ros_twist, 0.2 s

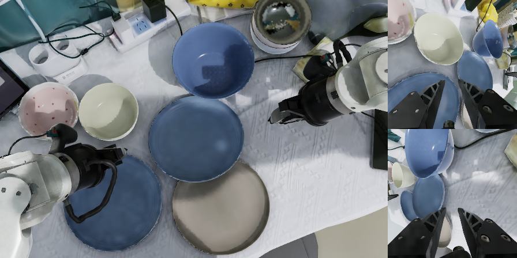R 319 -214 100, 13 52 -85, -14 -83 -53, 28. L 371 108 94, 19 -55 -82, -11 -84 53, 29. Camera 169 25 965, 22 -9 -97, -36 -93 0

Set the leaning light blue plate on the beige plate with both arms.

right_twist: {linear: {x: 0.013, y: 0.037, z: -0.020}, angular: {x: -0.05, y: 0.25, z: -0.04}}
right_gripper: {position: 0.028}
left_twist: {linear: {x: 0.004, y: -0.055, z: -0.023}, angular: {x: 0.02, y: 0.18, z: -0.03}}
left_gripper: {position: 0.028}
